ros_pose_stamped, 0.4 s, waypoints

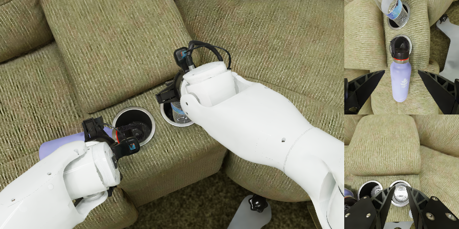R 577 -137 127, 50 8 -86, 17 -99 0, 27. L 483 61 104, 40 -9 -91, -91 -10 -39, 80. Camera 203 -24 1039, 32 -8 -94, -23 -97 0
right_pose: {position: {x: 0.5767, y: -0.1370, z: 0.1271}, orientation: {x: -0.962, y: -0.082, z: -0.261, w: 0.020}}
right_gripper: {position: 0.0273}
left_pose: {position: {x: 0.4825, y: 0.0608, z: 0.1042}, orientation: {x: -0.720, y: 0.662, z: -0.182, w: 0.105}}
left_gripper: {position: 0.0801}

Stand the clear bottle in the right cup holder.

right_pose: {position: {x: 0.5757, y: -0.1367, z: 0.1190}, orientation: {x: -0.962, y: -0.083, z: -0.260, w: 0.020}}
right_gripper: {position: 0.0000}
left_pose: {position: {x: 0.4882, y: 0.0690, z: 0.0967}, orientation: {x: -0.715, y: 0.670, z: -0.156, w: 0.121}}
left_gripper: {position: 0.0810}
